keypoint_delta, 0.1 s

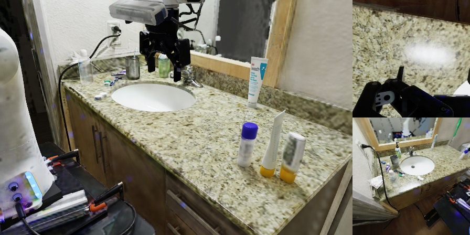R -28 177 612, 2 99 11, -75 -6 66, 87. Camera 377, 1 43 90, 100 -2 0

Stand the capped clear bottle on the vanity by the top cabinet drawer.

R468499540500501502499500501
